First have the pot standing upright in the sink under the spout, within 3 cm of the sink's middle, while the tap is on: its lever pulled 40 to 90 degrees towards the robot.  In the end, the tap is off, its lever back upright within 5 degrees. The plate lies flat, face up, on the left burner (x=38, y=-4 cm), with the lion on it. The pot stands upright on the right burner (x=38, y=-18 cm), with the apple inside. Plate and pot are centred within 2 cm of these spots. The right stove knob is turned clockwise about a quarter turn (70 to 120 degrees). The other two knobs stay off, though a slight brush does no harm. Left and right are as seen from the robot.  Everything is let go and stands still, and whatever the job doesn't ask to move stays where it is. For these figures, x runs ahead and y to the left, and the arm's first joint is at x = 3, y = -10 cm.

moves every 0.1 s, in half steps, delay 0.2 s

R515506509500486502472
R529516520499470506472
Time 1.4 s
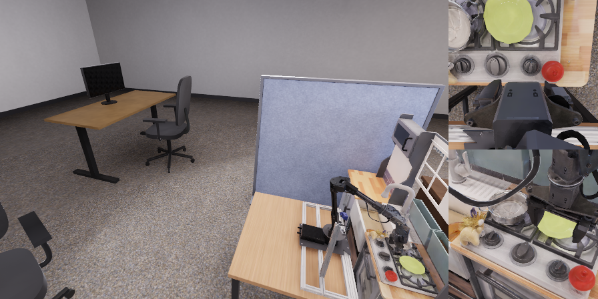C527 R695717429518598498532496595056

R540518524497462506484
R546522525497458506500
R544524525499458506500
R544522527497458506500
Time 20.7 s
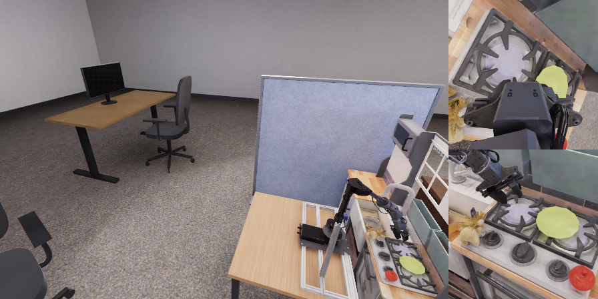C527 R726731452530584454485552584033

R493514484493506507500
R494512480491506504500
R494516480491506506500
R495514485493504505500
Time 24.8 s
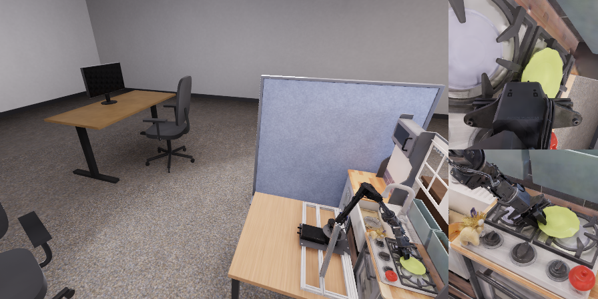C527 R723744436515576436486565575011

R494420523468500496492
R499446524480496496500
R503476517493494497500
R500486502494498499500
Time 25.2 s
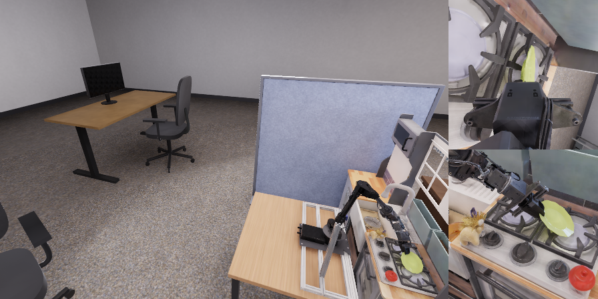C527 R722735437514568428489574567002

R500488500
R500488500
R500488500
R500492500
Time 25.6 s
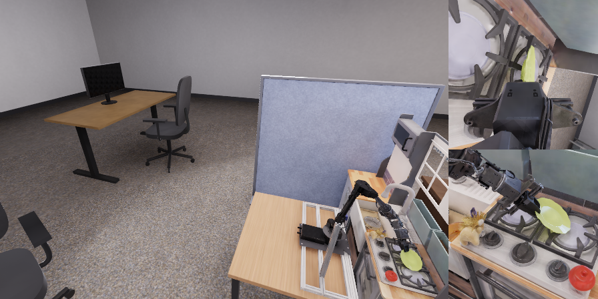C527 R722734439515567427488574566002

R500494500
hold
hold
hold
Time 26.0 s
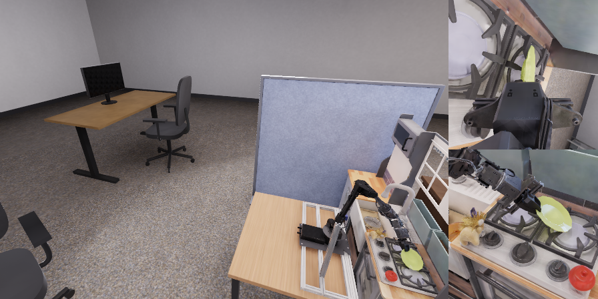C527 R722733438515566426488575565002

hold
R510500520494500499499
R521502539490502498499
R531504559486500497499
R536504566484502497499
R533506559488500498499
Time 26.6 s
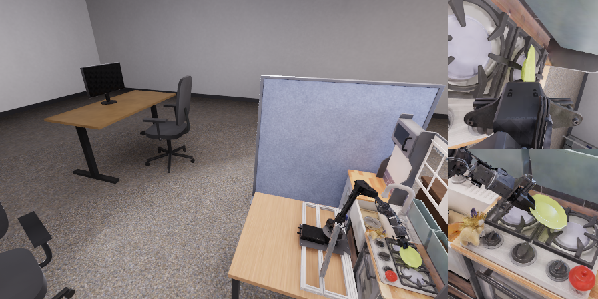C527 R723732443514561422490579560002

R529512550490502498499
R524512543490504498499
R521514539492502498499
R512512525
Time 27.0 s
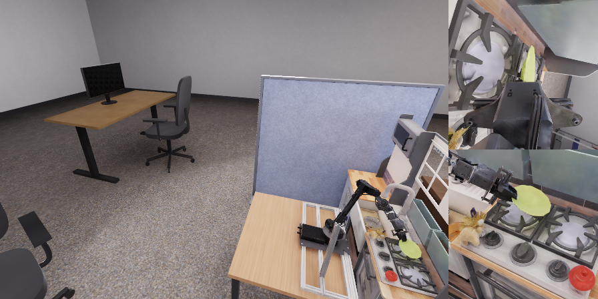C527 R729732453515552416491585551002

R506518513
R503522507
R503524507
R503520507
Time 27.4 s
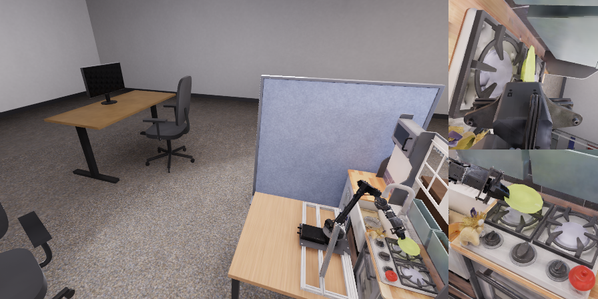C527 R731735457515549414492587549002

R505520507
R505520507
R505520507500500498499
R503516505
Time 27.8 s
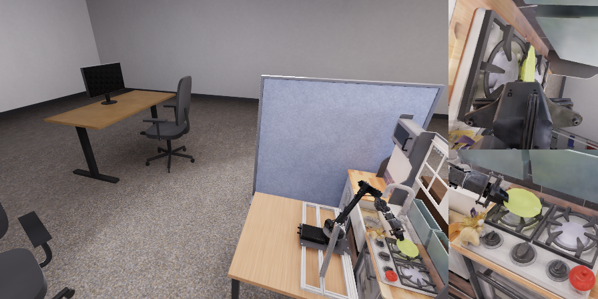C527 R731738458514549414492587548002

R503512505
R503508505
R504508503
R502508502
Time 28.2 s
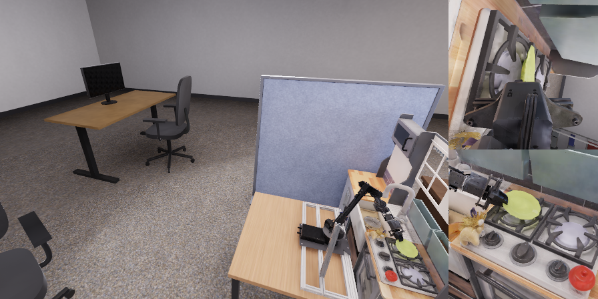C527 R731739458514548414493588548002

R502508502
R502506502
R502506502
hold
hold
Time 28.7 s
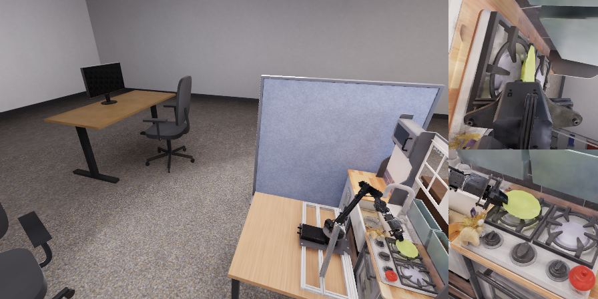C527 R732739458514548413493588547002

hold
R500502502502500500540
R500502502502500500540
R500498502500502500540
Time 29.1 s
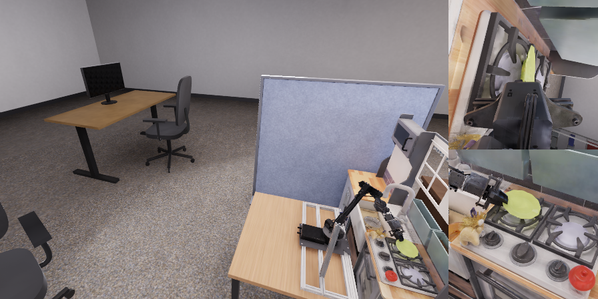C527 R732740459514548414493588548007

R500494502500502500524
R495486515500502500512
R491482535502500502505
R484468542513498505500
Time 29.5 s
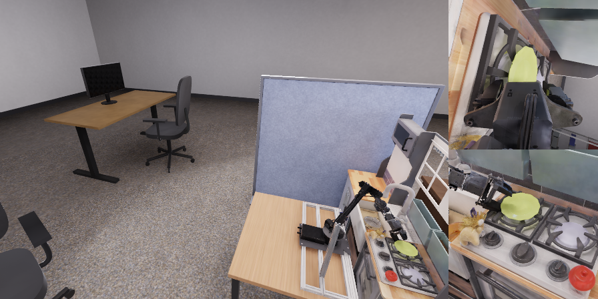C527 R732739459514548413494588548053

R482454539524496503500
R476444520532500502500
R469450512536502503500
R470470507538504503500
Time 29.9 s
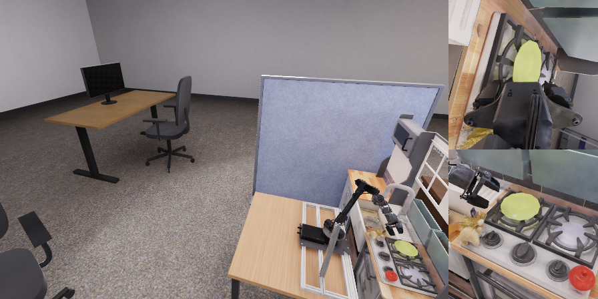C527 R729734467513559420492581558056

R475486505538508501500
R471498501536510503500
R470504496534512502500
R470506498536512501500
